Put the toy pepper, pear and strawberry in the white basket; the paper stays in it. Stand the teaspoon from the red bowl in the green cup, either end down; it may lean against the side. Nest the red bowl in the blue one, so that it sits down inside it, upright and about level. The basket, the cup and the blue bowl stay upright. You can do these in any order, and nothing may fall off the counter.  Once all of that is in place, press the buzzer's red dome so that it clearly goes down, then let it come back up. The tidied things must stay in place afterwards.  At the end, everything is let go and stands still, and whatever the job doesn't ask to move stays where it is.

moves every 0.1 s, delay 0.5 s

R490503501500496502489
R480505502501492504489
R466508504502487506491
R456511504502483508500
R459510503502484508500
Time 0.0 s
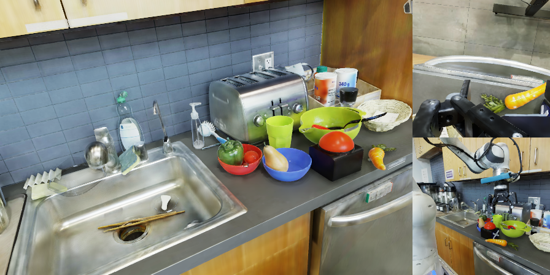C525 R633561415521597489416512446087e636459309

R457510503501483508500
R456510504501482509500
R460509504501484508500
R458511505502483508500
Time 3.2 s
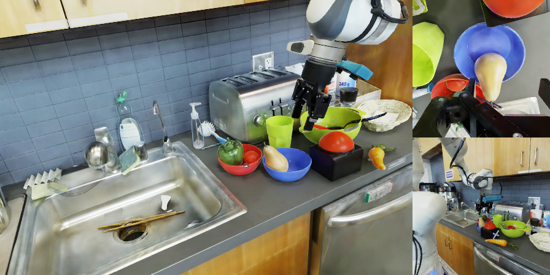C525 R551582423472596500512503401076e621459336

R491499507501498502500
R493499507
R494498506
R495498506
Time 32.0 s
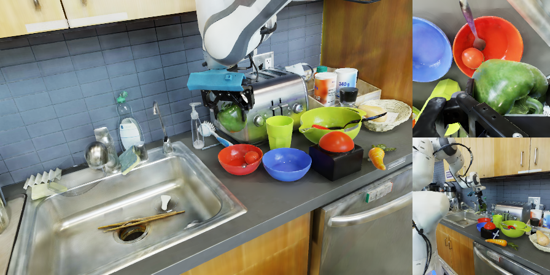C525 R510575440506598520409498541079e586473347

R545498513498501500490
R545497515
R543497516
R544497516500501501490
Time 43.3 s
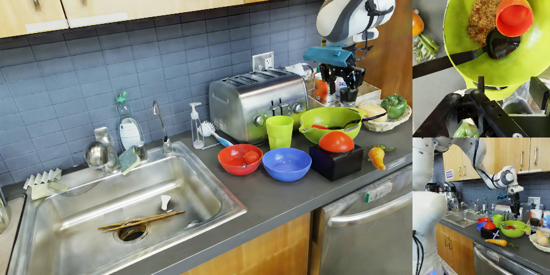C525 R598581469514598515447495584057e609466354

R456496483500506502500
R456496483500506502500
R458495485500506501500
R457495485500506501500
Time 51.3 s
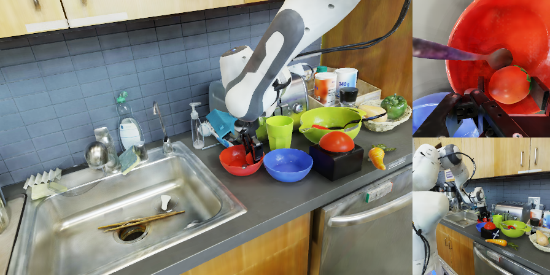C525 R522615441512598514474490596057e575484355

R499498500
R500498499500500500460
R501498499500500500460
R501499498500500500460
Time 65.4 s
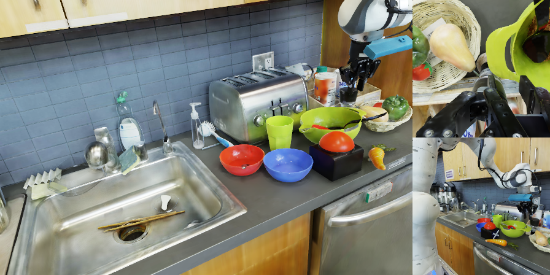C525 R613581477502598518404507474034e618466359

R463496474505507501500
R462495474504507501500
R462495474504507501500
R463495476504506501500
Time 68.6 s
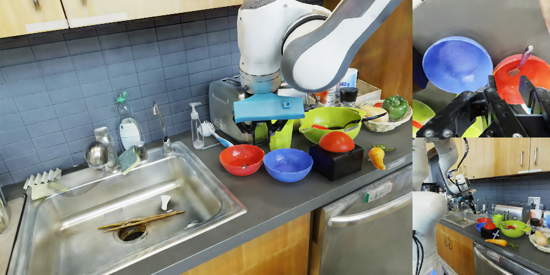C525 R523585414504595532401500512034e606462339

R481506503502502499500
R482506503502503499500
R482506503502503499500
R483506503502502499500
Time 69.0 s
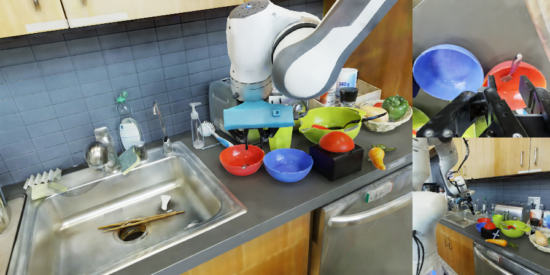C525 R519587412504595532401500513034e603463341

R485504504
R487503505
R489502506502502499500
R490502506502502500500
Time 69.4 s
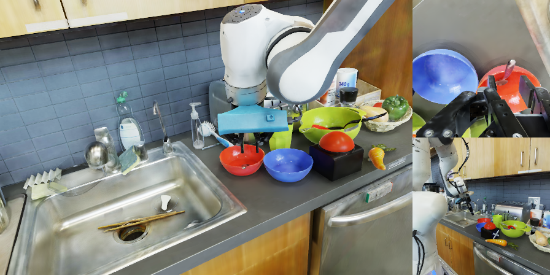C525 R515589410504595532401500514034e600464342

R490502506502502500500
R491502504
R493502503
R496501502
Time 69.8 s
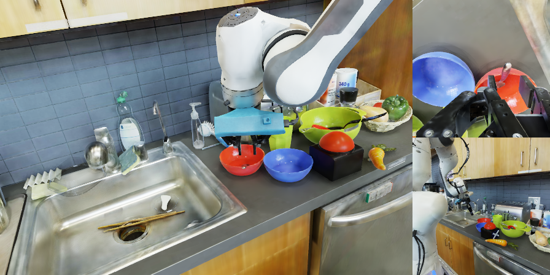C525 R514590410504595532401500513034e599464342

hold
hold
R502499500
R502499499
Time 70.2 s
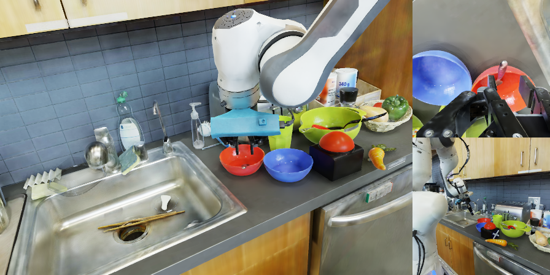C525 R512590411505594533401500515034e598465343

R502499499
R502499499
R502499499
R502499499
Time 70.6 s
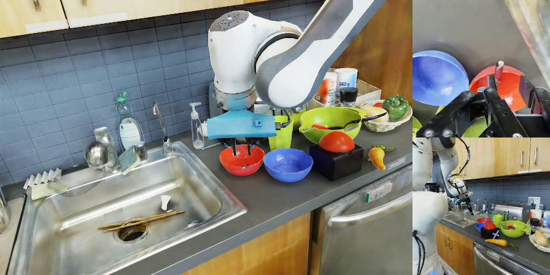C525 R511590412505594534401500515034e597466344

R502499499
R502499499
R502499499
R502499499
R502499499
R502499499
R502499499
R502499499
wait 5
R500512505
R500522508
R499532512
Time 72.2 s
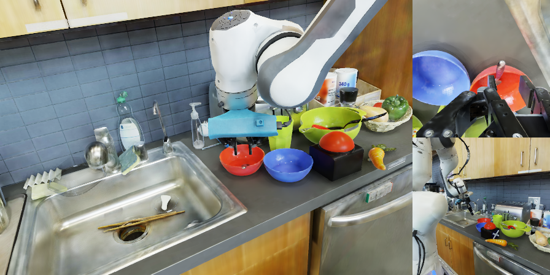C525 R512590411505594534401500515034e597466343

R496537513
R494537512
R492528510
R491522510
R490518511
R490516511
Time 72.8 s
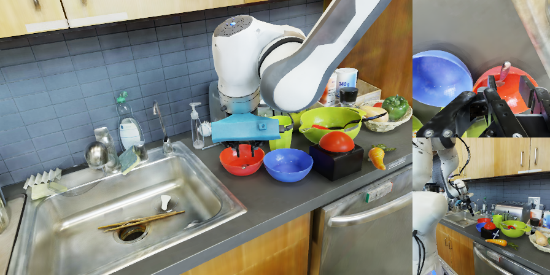C525 R514593413506594534401501515034e596466344

R490516511
R490517511
R489517511
R489517511
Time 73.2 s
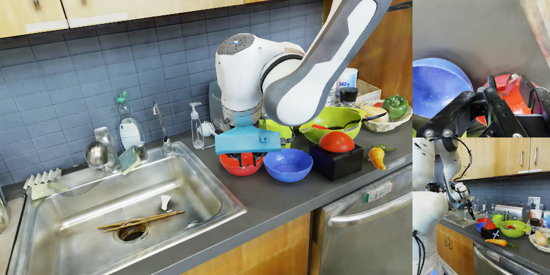C525 R515601414506594533401501515034e593469347

R489515511
R489512510
R490509509
R490508508
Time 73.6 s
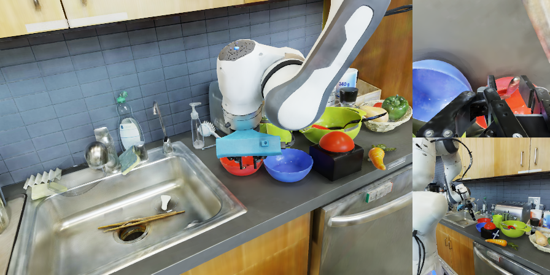C525 R515604415506594534401501515034e591470349

R490507508
R491507507
R494505505
R496503502
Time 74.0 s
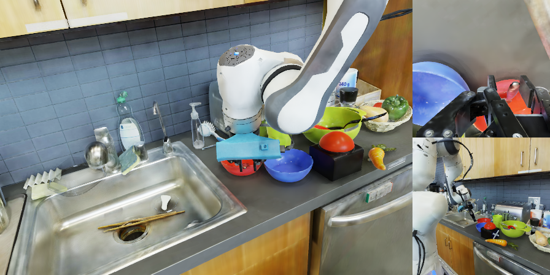C525 R515606416506594533401501515034e590471350

R499501500
R500499499500499500466
R501498498500499500466
R501498498500499500469
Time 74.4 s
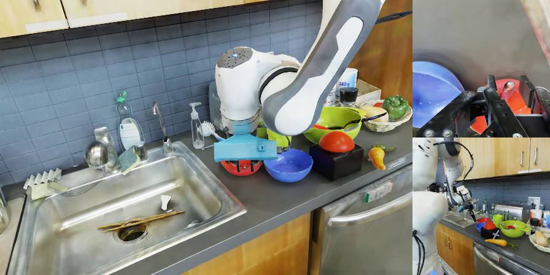C525 R513607417505594534401500515034e589472351

R501498498500500500479
R502498498500500499487
R502498498500500499487
R502498498500500499487
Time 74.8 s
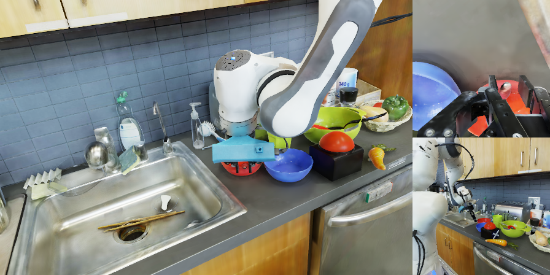C525 R512608418505594534401500515026e588473352

R502498498
R502498498
R502498498
R502498499
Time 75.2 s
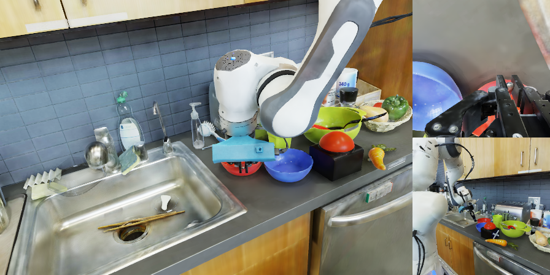C525 R512608418505594534401500515013e588473352

R502498499
R502498499
R502499500
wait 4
R500486496
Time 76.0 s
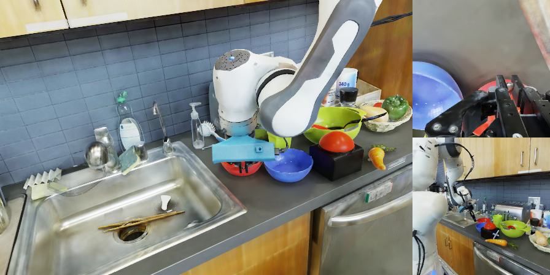C525 R512608418506594534401501515013e588473352

R500472493
R499454489498501502490
R499441486496503503490
R502436488492508507490
R504437491489512510490
R508441499486515512490
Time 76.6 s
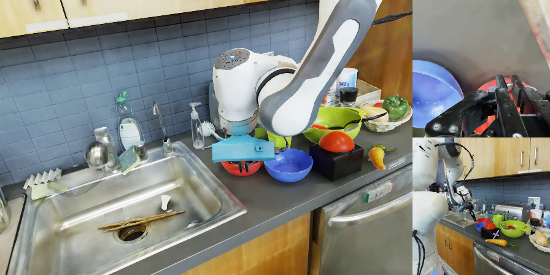C525 R512607418506594534401501515013e589472351

R511444504485516513490
R514449513485517514490
R516452519485517514490
R518461526485517514490
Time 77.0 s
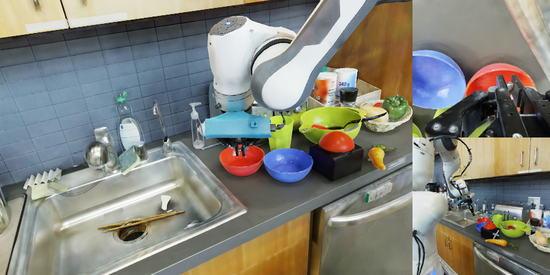C525 R510588415503595530403496522013e597466345

R519469532486516513490
R515480529489512511490
R516487532489512510490
R516492534488513511490
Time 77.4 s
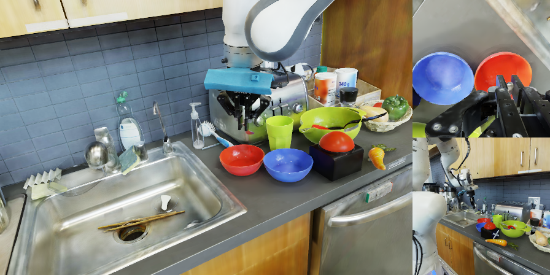C525 R514573417495598517408489539013e605462341

R513494531490512510490
R516495537490512510490
R517497540489513511490
R513499536490511510490
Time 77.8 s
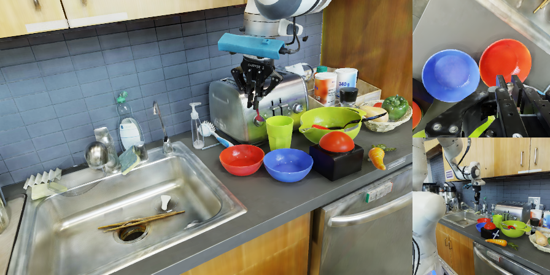C525 R522564424485599507418484554013e611460339

R514501540490512510490
R513502540490512510490
R511502539490512509490
R506502532493508507490
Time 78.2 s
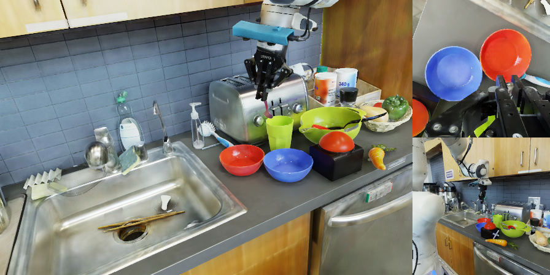C525 R529561432474597499428482568013e613461341

R505502530494507506490
R502502527495506506490
R503502526495506506490
R504502525495506505490
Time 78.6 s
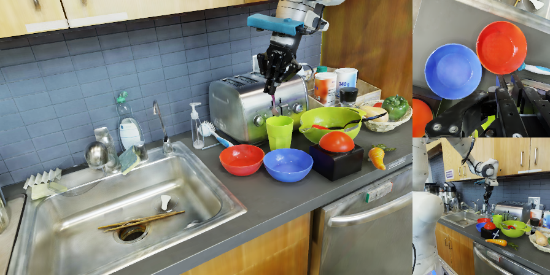C525 R535560439466594494438482576013e614461344

R504503524496505504490
R502503523496505504490
R501503522497504504490
R502503522497504504490
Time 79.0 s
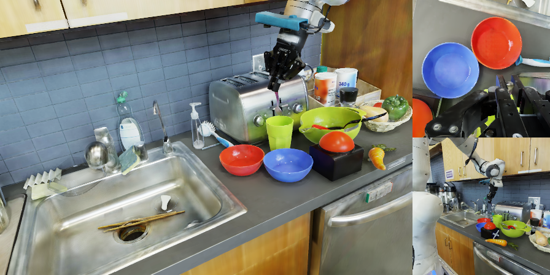C525 R538560445460591491444484581013e613462347

R502502521497504504490
R501502519498503503490
R499503517499502502490
R498503515
